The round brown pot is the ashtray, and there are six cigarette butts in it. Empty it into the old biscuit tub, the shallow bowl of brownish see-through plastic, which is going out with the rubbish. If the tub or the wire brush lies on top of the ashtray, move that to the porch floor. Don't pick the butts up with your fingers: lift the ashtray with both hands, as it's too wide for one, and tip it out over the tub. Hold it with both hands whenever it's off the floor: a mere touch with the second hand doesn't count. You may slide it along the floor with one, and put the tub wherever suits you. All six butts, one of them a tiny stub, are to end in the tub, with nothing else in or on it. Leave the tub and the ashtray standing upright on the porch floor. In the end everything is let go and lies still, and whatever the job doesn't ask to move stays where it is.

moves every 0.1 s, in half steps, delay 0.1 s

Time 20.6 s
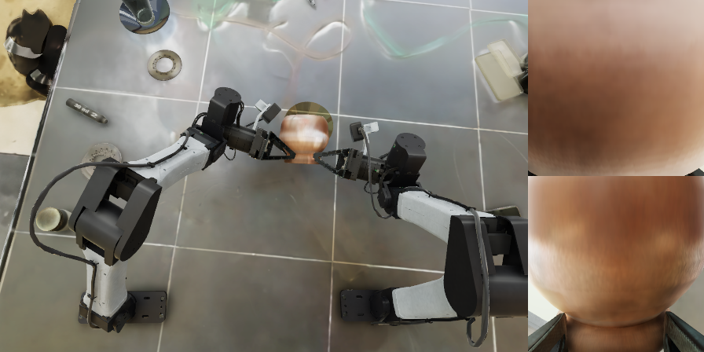C577 R534665301405514528521594525060 L518667302595517474510404474061

R462448477509472511500 L548448448511526485500
R466442475503474512500 L551444443503526488500
R474432474493474515500 L563438440493526491500
R479422472487476517500 L575430437485526493500
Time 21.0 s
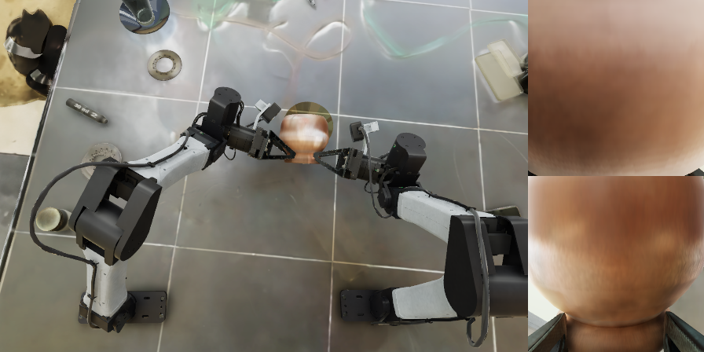C577 R534664301405514528521595521060 L518666301595517474511403478061

R482414476480478520500 L581422439480526498500
R478412476474476522500 L581420441472524500500
R470418479468474523500 L577426443468524503500
R464422481464472523500 L571432446464522505500
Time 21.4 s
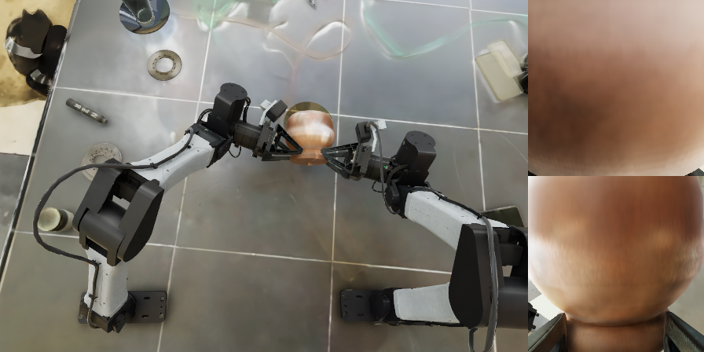C577 R538661301405514529515599502060 L521663302594516471516401497061

R461428485460472524500 L568434452464522505500
R459432488460472524500 L568436456464522505500
R457438492458470524500 L567440462464520505500
R455442494456468524500 L565444464464520505500
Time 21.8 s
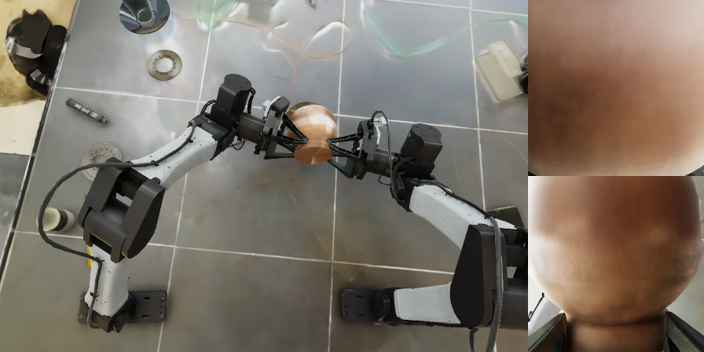C577 R540659303406514530508597479060 L523659304594515469522405521061

R453444496456468526500 L565448466464520507500
R455442496458468526500 L565448468464520507500
R455438496460468526500 L569448468466520507500
R454436498462470525500 L571450468468520507500
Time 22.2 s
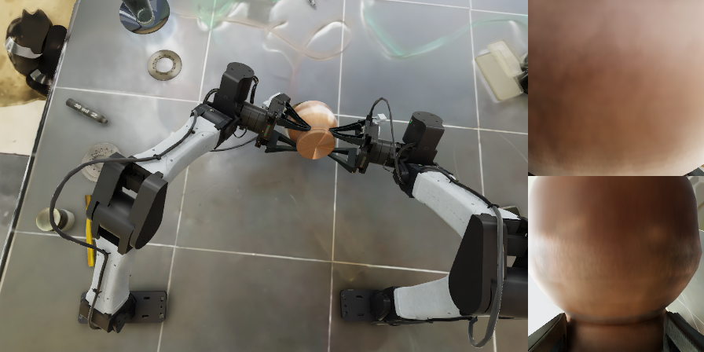C577 R540658308405515527500588453060 L524657308593513466529416546061

R453438496466470525500 L573452465472518506500
R451440494470470523500 L573458461474518506500
R449442490478468522500 L572462455480518504500
R449444486486468519500 L572466451486518503500
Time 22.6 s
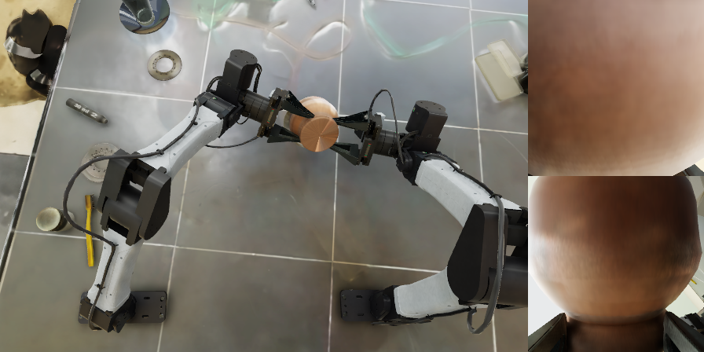C577 R542656312404513525493574433060 L525654313592510463533429562061

R446446481495468516500 L570470446494518501500
R446448477505470514500 L569472440504518498500
R445450473509470513500 L567476436508518495500
R445452473511470513500 L567478436510518495500
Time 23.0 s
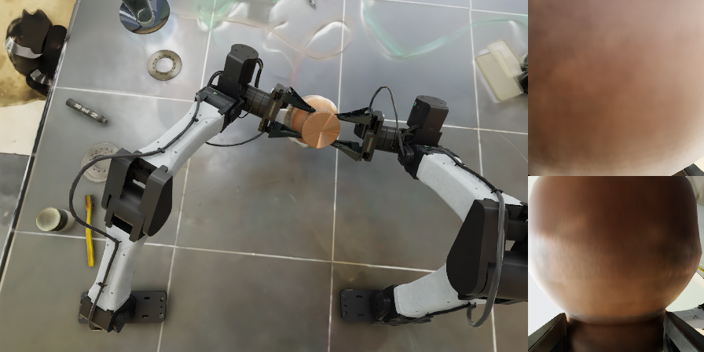C577 R542655314404512523490566425060 L526652315592509462535437569061

R445452473511470513500 L567480436510518495500
R445452473511470513500 L567478436511518493500
R445452473513470513500 L567480436511516493500
R445452473513470513500 L567480436511516493500
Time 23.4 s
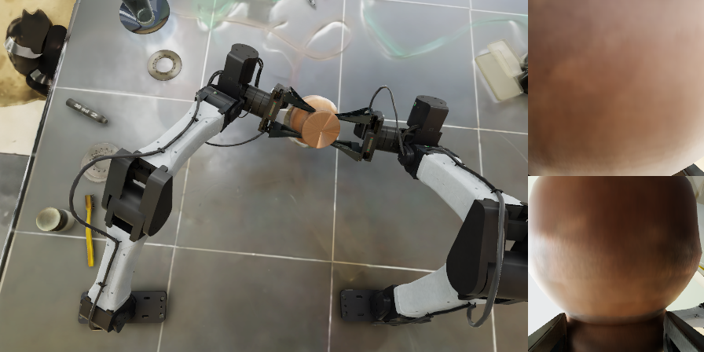C577 R542655313404512523490565425060 L526652315592509462535438570061

R443456471511470511500 L566482434508516497500
R443458471511470511500 L564486434508516497500
R443456471513470511500 L567484436510516497500
R443452473517470511500 L567482438514514495500
